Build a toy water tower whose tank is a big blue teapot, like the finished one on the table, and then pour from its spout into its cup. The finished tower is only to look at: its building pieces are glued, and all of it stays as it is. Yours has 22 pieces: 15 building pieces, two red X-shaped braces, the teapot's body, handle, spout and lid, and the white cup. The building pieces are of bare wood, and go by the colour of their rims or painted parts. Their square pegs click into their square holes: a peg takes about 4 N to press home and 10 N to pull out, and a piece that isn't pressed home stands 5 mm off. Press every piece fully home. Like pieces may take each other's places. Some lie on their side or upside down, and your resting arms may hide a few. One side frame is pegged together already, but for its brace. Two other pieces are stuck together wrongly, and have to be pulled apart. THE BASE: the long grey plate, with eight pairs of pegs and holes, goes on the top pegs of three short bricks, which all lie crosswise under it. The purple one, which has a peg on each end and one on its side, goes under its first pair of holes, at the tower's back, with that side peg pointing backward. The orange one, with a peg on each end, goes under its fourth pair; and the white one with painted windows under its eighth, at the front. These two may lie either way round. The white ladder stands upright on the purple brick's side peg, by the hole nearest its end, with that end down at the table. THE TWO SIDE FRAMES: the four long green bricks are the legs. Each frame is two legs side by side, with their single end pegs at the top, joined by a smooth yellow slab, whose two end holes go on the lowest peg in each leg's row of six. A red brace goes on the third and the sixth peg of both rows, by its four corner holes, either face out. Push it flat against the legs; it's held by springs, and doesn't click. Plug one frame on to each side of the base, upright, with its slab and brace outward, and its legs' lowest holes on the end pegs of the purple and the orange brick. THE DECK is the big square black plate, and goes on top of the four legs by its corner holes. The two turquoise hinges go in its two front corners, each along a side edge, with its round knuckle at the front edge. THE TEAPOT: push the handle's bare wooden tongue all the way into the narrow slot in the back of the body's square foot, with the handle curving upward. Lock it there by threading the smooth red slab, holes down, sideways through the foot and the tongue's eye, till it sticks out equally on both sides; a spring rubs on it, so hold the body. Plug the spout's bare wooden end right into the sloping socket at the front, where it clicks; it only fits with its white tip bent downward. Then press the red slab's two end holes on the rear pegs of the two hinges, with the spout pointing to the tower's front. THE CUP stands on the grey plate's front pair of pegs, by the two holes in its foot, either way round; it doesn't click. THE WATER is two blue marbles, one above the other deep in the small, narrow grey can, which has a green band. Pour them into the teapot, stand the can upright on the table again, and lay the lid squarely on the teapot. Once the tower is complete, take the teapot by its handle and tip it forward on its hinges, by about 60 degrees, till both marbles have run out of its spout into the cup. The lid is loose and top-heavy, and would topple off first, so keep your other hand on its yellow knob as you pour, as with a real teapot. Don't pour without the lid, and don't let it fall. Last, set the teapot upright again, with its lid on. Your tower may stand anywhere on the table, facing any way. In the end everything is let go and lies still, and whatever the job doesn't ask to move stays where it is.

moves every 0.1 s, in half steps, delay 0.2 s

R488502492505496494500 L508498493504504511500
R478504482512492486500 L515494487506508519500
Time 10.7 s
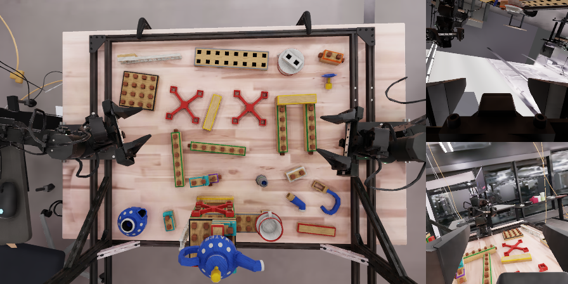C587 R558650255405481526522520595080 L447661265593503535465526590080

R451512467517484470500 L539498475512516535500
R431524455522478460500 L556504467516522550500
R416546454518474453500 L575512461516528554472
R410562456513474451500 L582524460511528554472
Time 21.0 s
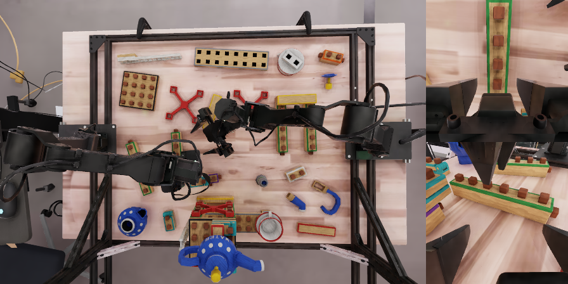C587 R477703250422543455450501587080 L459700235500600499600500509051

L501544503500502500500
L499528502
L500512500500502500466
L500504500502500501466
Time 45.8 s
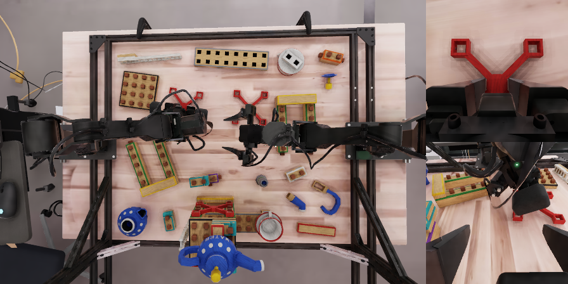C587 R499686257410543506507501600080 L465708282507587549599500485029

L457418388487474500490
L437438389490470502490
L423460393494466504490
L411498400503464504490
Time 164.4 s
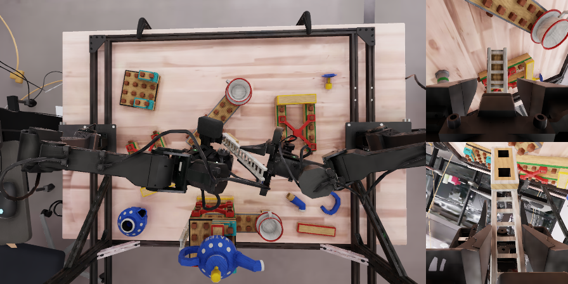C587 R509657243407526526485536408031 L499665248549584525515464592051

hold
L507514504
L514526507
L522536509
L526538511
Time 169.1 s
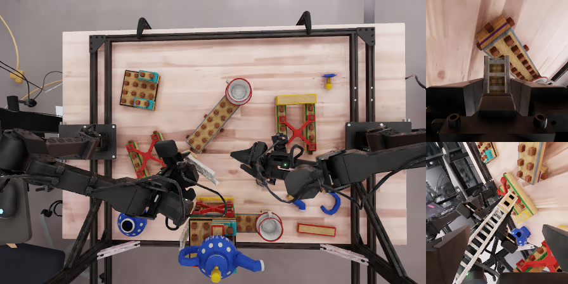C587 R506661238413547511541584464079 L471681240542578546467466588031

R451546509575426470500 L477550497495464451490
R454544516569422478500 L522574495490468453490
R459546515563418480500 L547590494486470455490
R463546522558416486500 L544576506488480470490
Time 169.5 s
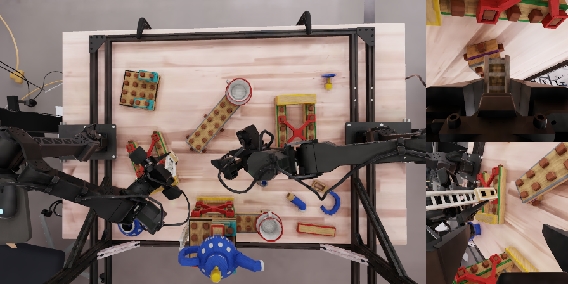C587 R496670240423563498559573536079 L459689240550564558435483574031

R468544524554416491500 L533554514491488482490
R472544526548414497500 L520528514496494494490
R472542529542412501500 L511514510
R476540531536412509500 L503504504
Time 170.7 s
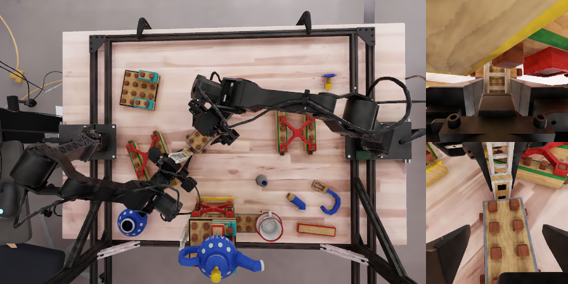C587 R482694257452571449428503570079 L468703242553558561424501565031

R487540489
R493530492
R495520496
R498510499501500498470
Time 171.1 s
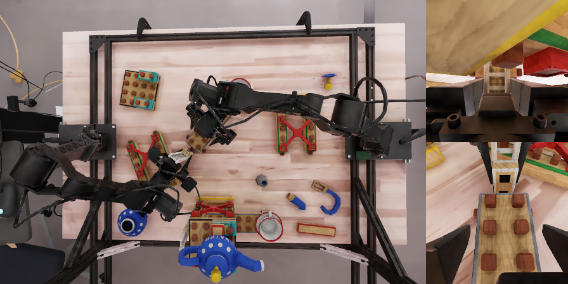C587 R480702255453571447425500566079 L468703242553558561424500565031

R500504500500500500470
R502502501500500500480
R502502501500500500487
R501500498500500500487
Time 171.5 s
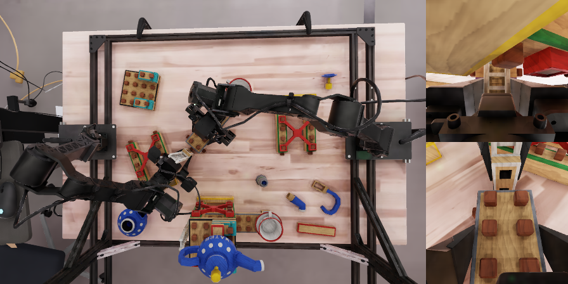C587 R479703255453571447425500566063 L468703242553558561424500565031

R500500500500502500487
R500502500
hold
hold
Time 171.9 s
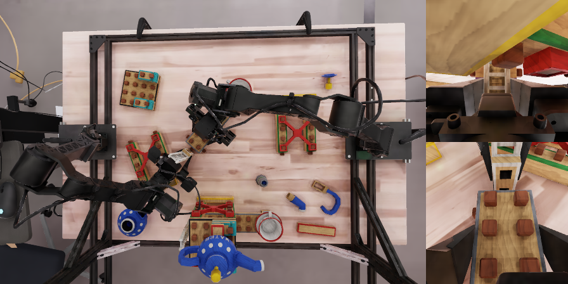C587 R479703255453571447425500567063 L468703242553558561424500565031

hold
L502504501500502500490
L504506502500504500490
L502504501
hold
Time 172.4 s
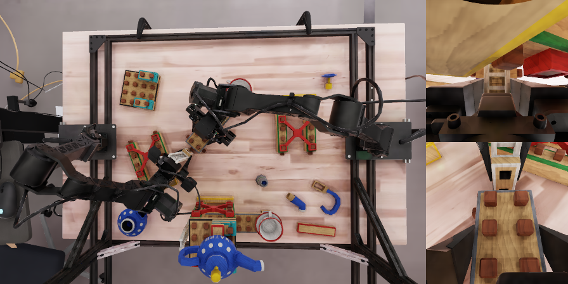C587 R479703255453571447426500567063 L468704242554558561425501566031

hold
hold
hold
L502502501
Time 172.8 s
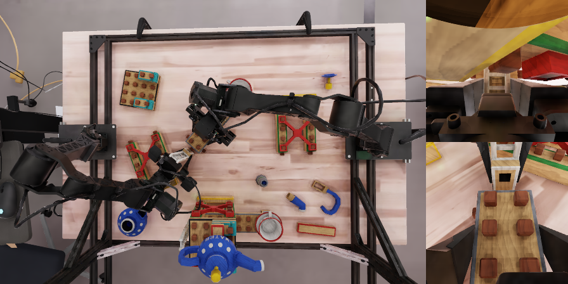C587 R479703255453571447426500567063 L468704242554558561426500567031

L504504502
L504502502
hold
L505502504
L507500508
L506502510
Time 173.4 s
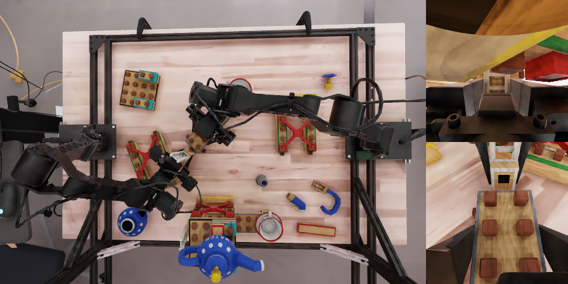C587 R479703255453571447426500567063 L468704242555558560425501567031

L505502509
L503500504
hold
hold
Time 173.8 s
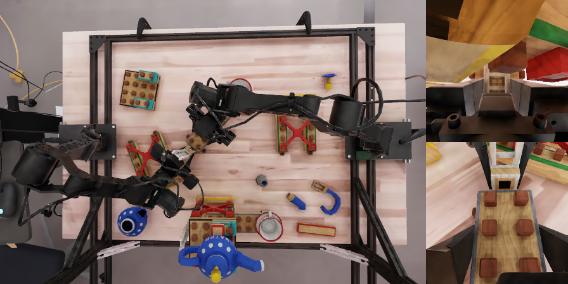C587 R479703255453571447426500567063 L470705244554558560426500567031

hold
L504500502497500501490
L505500507496498503490
L507498508496498505490
L508496511496498505490
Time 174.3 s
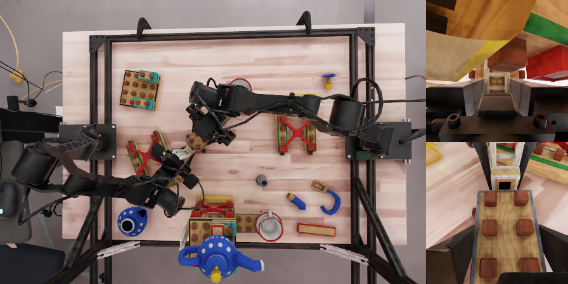C587 R479703255453571447426500567063 L470705244554559560425501567031

L508496511
L507496508497500501490
L505498504
R497500496 L502498501
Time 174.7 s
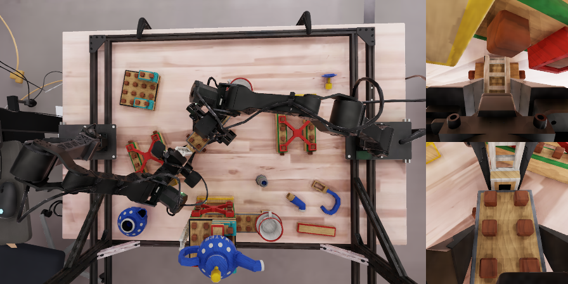C587 R480704256453571448426501567063 L470705245552563558425500566031

R497498496 L500500496
R497498496 L498500495500500500490
R497498496
hold
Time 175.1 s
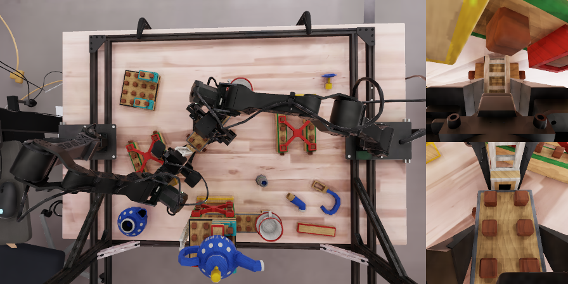C587 R480704256453571448426501567063 L470705245552563558425500566031

hold
hold
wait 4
R500500500500500500516 L500500500500500500516
R499498497500498500516 L500500500500500500516
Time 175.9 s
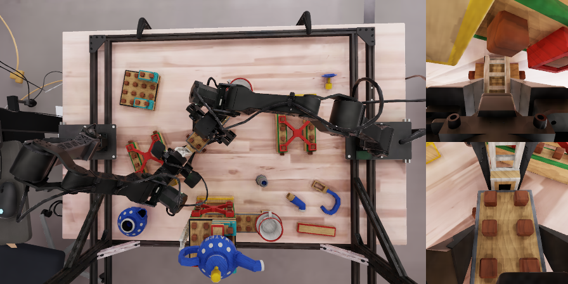C587 R480703255453571448426500567063 L470705245552563558425500566031

R498500499500498500513 L500500500500500500513
R503498504 L496500498
R507482508 L490488488
R510466512 L481476480
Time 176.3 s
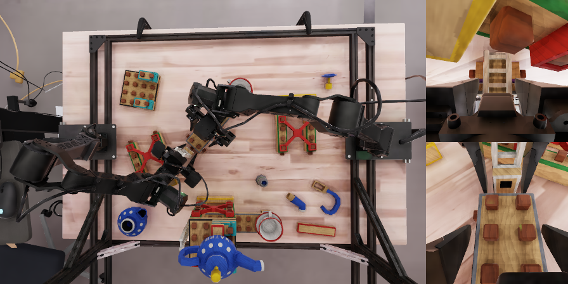C587 R479703254453571447425501566078 L471705245552563558425501566045

R514448518 L477462475
R515442519 L475452474
R512462512 L485466481
R504480506 L493486492
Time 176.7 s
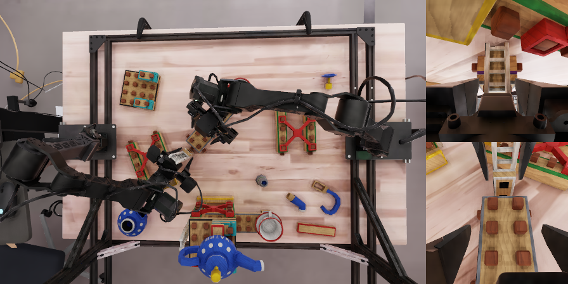C587 R481696257453571447425501567078 L467699241552563558425500566046

hold
hold
hold
hold
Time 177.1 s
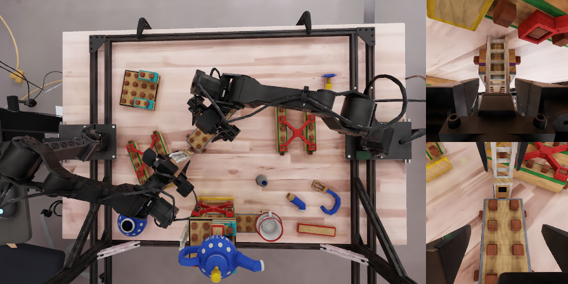C587 R482693258453571447425501567078 L466696240552563558425500566046

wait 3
R500514500 L503512504501502498500
R500530500 L505522507504502497500
R500544500500502500500 L509530513504500495500
R501552498 L511532514505500494500
R500542500 L509534513506500496500
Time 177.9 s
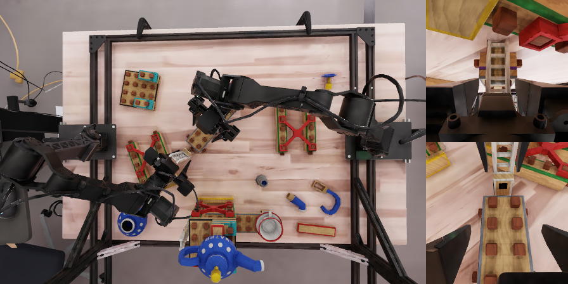C587 R482696258453571447425500566078 L466698240553562558426501567046

R500530500 L507530512506502496500
R500516500 L504516506
R500506500 L500506504
R500500500500502500471 L500500500502500501471
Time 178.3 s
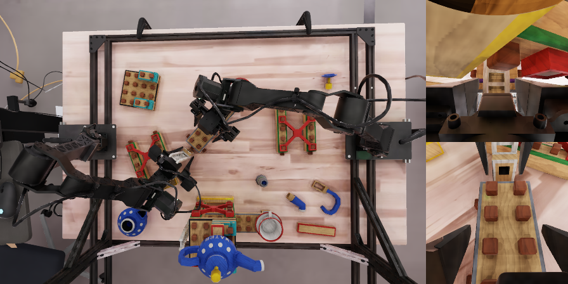C587 R482703258453571447426500567078 L468704243555558560426501567046

R500500500500502500471 L499500502501498503471
R501500503500500500481 L502498501500498500481
R501502503501500498487 L500498500500500500486
R500500500501500498487 L498502499500500500486
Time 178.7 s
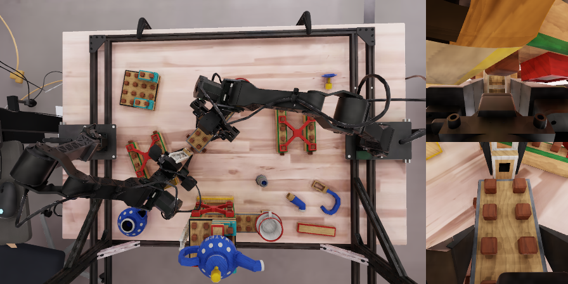C587 R482704258453571448426501567063 L468705243555558561426500567031

R500500500500500500487 L500502500500500500486
hold
hold
hold
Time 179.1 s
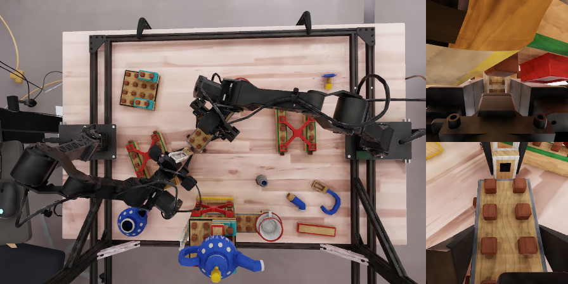C587 R482704258453571448426501567063 L468705243555558560426500567031

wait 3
L503500504
L507500504
L505500503
L502502501502500501490
L503502504
L505500504
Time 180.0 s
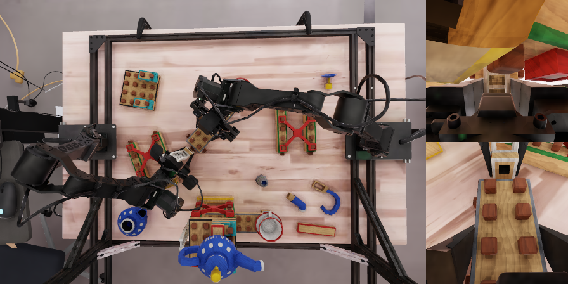C587 R482704258453571448426501567063 L469705243555557561426500567031

L505500507
L507500508
L506500505
hold
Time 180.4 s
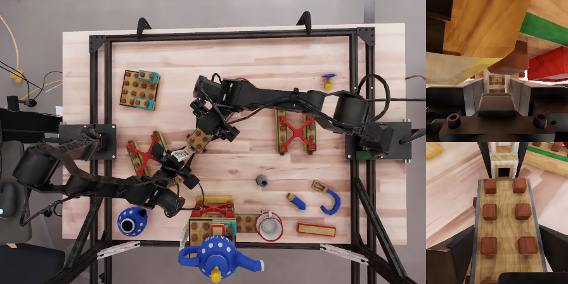C587 R482704258453571448426501567063 L470705244555557561426500567031

hold
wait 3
R496498498 L501500503
R498498495 L504498506
R499496493499498502490 L505496507501498498490
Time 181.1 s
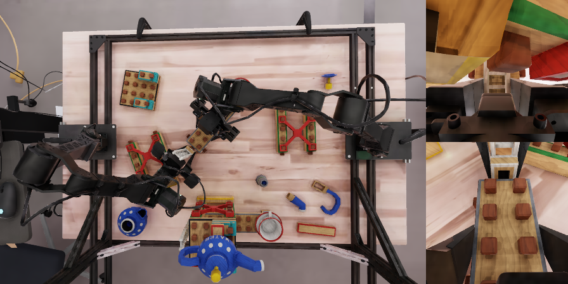C587 R482704258453571448426501567063 L471705245555557561426499567031

R496496489 L506496510
R496494489498498504490 L508494511502498496490
R495492488 L507496512
R495492487 L506496510501496498490
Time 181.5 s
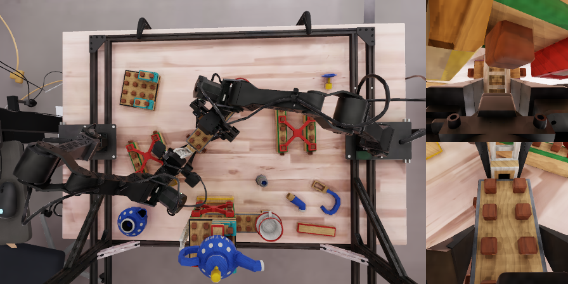C587 R482704258453571448426501567063 L471705246555557561426500567031

R495494487499496502490 L505494507
R497496487 L505496504
R496494489 L503496504
R498498495499498502490 L502498501500500500490
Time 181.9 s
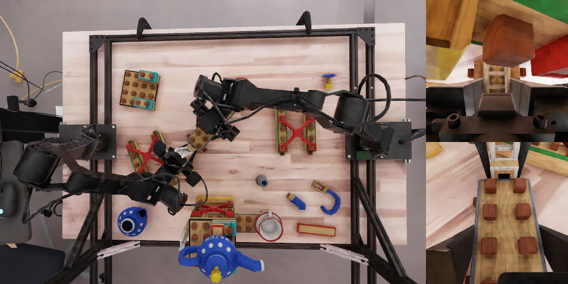C587 R483704259453571448426501568063 L472705246555558561426499567031

R499500497500500500490 L502500496
R501502498 L500502496
R500502500500500500490 L498502495500500500490
hold
hold
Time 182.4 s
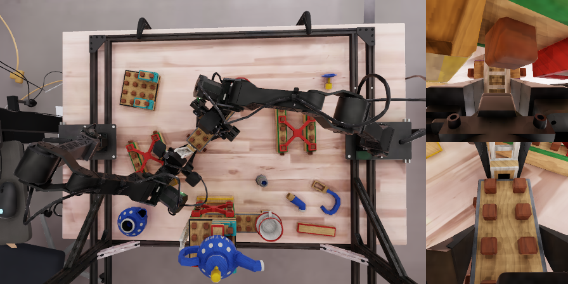C587 R483704259453571448426501567063 L472705246555557562425499567031

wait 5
R500500500
L500500500499502502490
R501500503501502498490 L499500497
R501502503 L497502496
hold
hold
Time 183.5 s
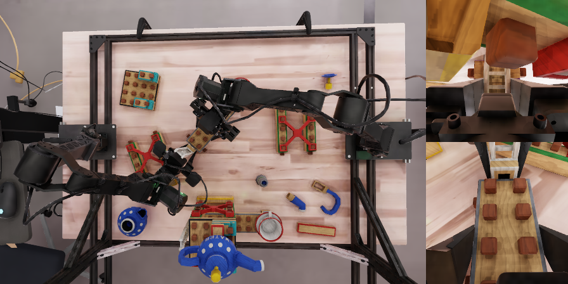C587 R483704258453571448426501567063 L472705246555557561426499567031

R502502505
R503502504
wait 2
R502502501500500500516 L500502500500500500516
R502500501500500500516 L500502500500500500516
R501500503501500498513 L498502499499500502513
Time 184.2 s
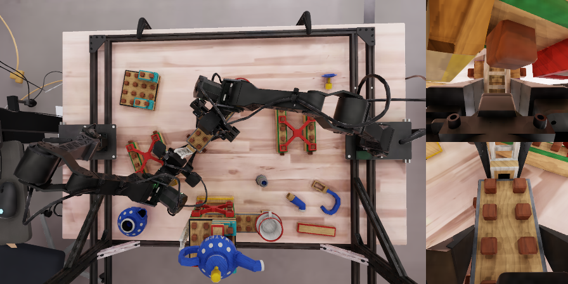C587 R483704258453571448426501567064 L471705246555557561426499567032

R499496497 L500496500
R505480504 L493484488
R508466511 L482474478
R513450515 L476462472
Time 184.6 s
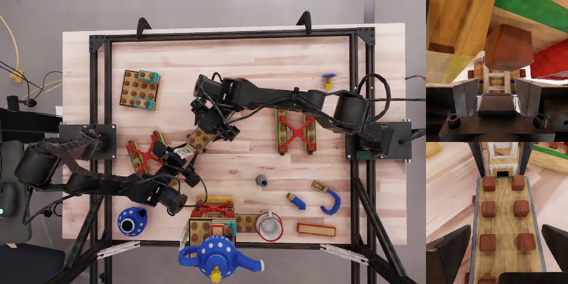C587 R483704259453572448427501568078 L471705245554558561426499567046

R516444517 L475454474
R513460511 L484468483
R505480504 L495484493
R500494500 L500494500
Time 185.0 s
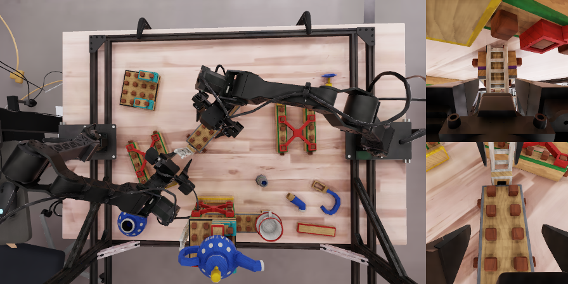C587 R485695262453572448427501568078 L467698240554558561426499567046

hold
hold
hold
hold
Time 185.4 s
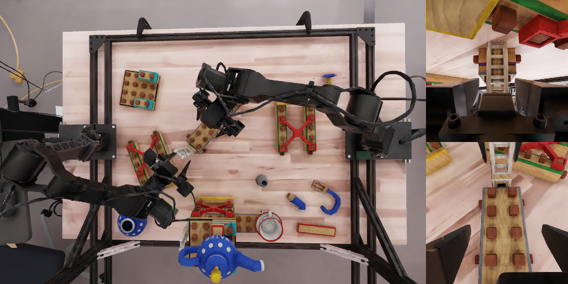C587 R486693262453572448427501568078 L466696240554558561426499567046

R503478499502516492500 L493496501499510515506
R510460498506532483500 L485492504500520531506
R522420500510564476500 L464484505499544557500
R536392504513590473500 L449476504496562576500
R549374509510602485500 L433468496492580576500
R560374514508602497500 L425460490486586569500
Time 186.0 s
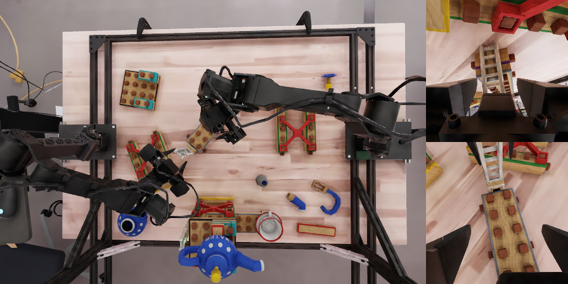C587 R489682262450580467450504587078 L462693240548573549444482581051

R546410511503572504500 L418478480481594553500
R530446511500546504500 L418494473476600544500
R513478504500518504500 L422522464472602526500
R505492503501506503500 L427538458468604515500
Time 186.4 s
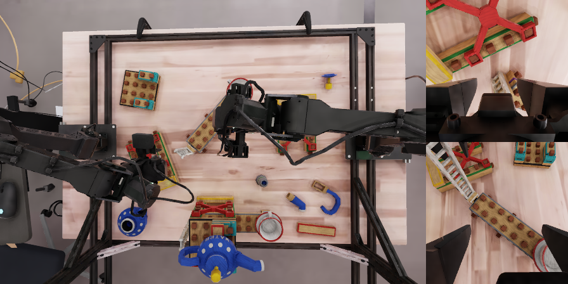C587 R498660264444583504508501600078 L447688238531594515511481598051

L433544451465604498500
L437536447461604488500
L450524456469582482500
L463514466476562481500
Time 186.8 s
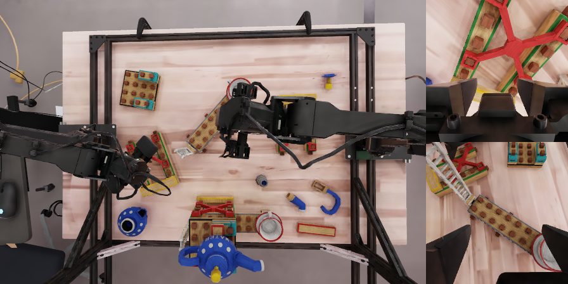C587 R499658264443582507513501599078 L433694229520594474574502567051

L481508484488530488500
L492504494495510496500
hold
hold
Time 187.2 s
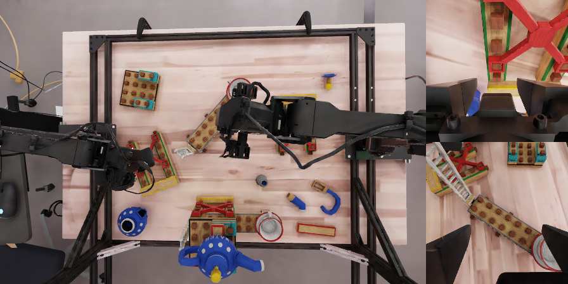C587 R499659264443582507513501599078 L427697223516587454594501535051

hold
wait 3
L503516495
L504534491
L504550487
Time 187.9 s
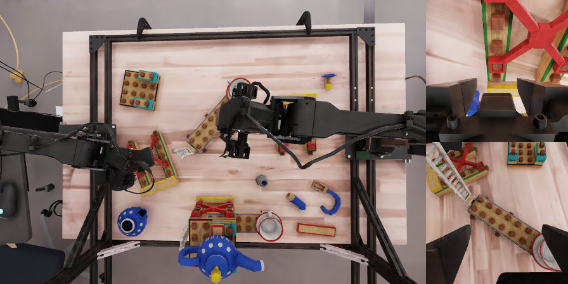C587 R499659264443582507513501599078 L427697223517587454593501536051

L507556486
L505542489
L503524495
L501510498498500499465
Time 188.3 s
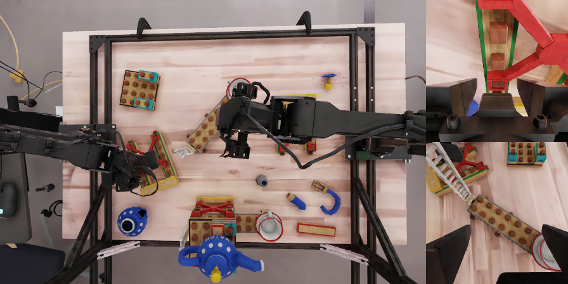C587 R499659264443582507513501599078 L428706220517587454593501535051

L498504499500500500465
L500502500500500500477
L497502501500500500484
L499502502500500500485
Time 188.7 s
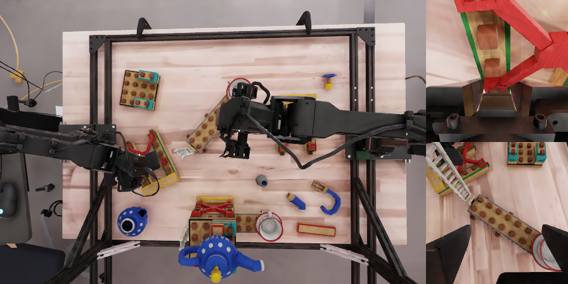C587 R499659264443582507513501599078 L428708220517587453594500535033

L497502501502500501485
hold
hold
hold
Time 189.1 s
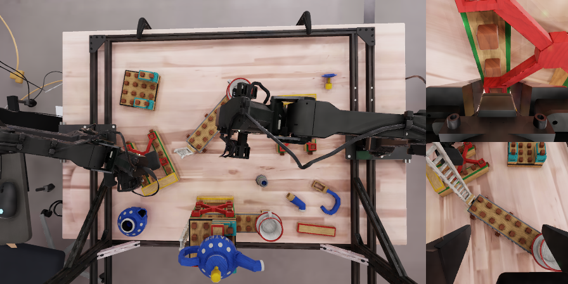C587 R499659264443582507513501599078 L428708220518587453593500536033

hold
R495524493499510497500 L501484503498496504490
R486548484500520496500 L503468508497492505490
R480590468499538497500 L504428524495468515490
R477616455498552499500 L506398538491446527490
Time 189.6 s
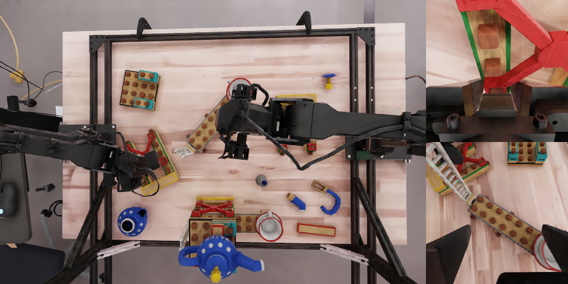C587 R498661263444583509517501599078 L427707220516587454593503537032

R485608457499548502500 L490376553486422538490
R495582464501540503500 L470370557482412542490
R499542484503522504500 L481386544475408541490
R501516494502508501500 L490412529469406545490
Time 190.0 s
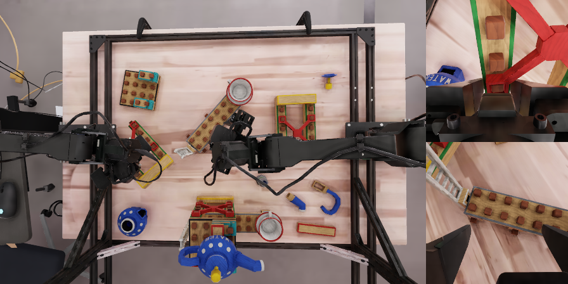C587 R495681255450583525546501589078 L426687229517588455567523570032

L520444519464406547483
L543464517458404549479
L553478519453404550476
L558478526452406548477
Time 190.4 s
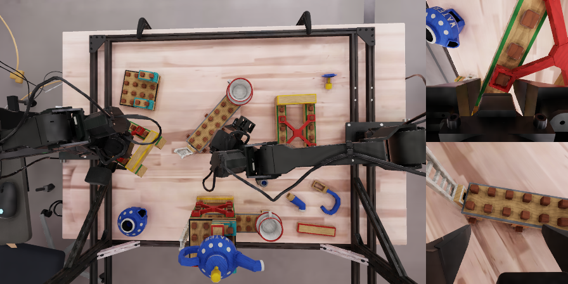C587 R495685253452582529552500586078 L429671236524584451504550587040

L568478538456412541482
L566478543453410546482
L561480552450412547482
L562482559449414544490
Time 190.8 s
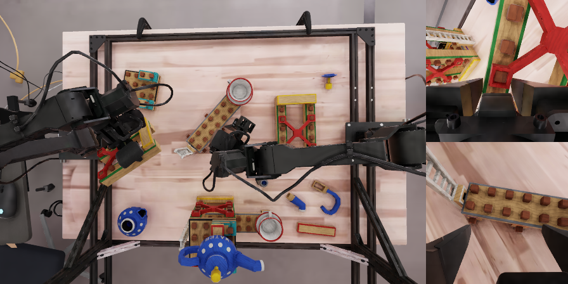C587 R495685253452582529552500586078 L439668241531575441436562545035

L559486567446418542490
L557488570444420542490
L560508578447430534490
L567526582453440528490
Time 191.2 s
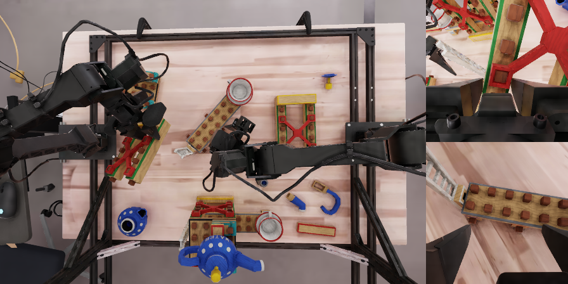C587 R495685253452582529552500586078 L451666253544565438411539478035

L576558582465456516490
L583580581476468508490
L575596570479474506490
L568598562480476504490
